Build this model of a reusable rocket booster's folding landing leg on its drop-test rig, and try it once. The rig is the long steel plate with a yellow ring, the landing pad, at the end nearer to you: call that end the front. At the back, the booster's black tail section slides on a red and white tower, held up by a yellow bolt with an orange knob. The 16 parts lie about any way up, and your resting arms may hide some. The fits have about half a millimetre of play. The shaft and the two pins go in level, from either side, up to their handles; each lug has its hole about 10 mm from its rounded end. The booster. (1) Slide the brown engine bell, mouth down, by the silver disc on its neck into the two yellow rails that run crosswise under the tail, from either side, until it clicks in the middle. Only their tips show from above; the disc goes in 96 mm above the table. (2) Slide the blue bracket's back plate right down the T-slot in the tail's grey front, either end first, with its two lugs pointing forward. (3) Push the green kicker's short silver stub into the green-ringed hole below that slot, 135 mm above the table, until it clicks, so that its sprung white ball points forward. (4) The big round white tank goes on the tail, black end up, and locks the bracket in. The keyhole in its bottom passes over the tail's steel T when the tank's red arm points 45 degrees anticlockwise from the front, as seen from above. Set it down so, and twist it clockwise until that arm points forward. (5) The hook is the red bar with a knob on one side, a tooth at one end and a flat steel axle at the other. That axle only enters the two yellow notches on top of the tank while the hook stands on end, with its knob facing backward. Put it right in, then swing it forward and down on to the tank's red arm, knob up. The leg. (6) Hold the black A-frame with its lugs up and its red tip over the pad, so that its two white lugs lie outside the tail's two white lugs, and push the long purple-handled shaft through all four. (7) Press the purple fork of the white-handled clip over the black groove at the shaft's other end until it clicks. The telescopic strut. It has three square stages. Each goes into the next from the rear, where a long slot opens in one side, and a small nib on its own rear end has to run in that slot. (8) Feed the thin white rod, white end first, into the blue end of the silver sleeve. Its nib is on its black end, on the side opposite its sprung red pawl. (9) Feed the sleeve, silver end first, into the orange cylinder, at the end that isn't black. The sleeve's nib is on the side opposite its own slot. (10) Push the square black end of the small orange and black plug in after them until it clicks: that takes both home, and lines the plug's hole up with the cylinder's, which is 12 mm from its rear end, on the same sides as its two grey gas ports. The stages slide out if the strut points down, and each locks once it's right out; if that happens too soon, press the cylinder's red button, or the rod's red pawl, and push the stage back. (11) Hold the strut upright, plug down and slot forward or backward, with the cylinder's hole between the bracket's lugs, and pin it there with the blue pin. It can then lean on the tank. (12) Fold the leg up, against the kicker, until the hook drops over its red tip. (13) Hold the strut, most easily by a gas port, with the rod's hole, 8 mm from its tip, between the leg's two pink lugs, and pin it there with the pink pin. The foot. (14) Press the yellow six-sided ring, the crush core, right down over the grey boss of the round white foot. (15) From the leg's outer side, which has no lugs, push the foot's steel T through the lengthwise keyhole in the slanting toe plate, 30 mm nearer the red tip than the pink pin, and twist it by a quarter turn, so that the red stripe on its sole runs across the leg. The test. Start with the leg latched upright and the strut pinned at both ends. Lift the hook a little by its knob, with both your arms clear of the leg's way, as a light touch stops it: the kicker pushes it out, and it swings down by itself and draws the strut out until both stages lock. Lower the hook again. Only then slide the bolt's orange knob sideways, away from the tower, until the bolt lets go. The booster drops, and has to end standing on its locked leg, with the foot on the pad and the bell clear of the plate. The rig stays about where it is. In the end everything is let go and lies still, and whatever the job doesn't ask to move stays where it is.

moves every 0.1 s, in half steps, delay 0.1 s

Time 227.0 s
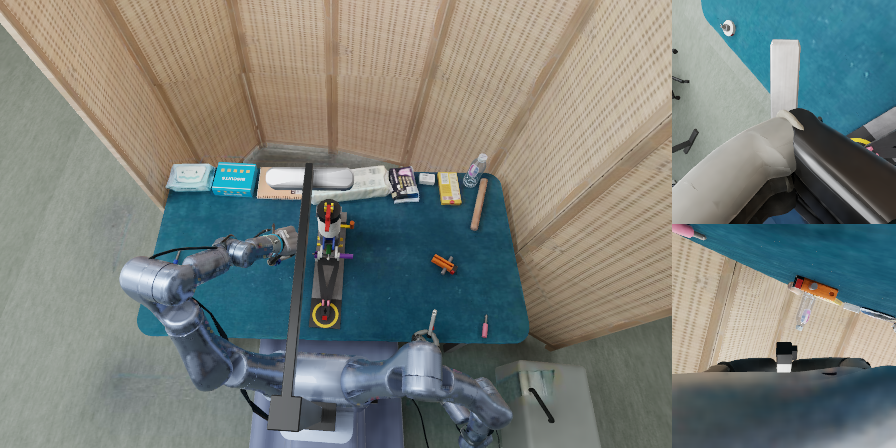C562 R575805313551507586417532547011e590749263 L455757354459586470565551556018e429646301

R490480502513488483493 L548446528493508507490
R494488501508492490493 L530464521497504505490
R492488501508492490493 L530464519497506507490
R488482502514490485493 L538458518494508509490
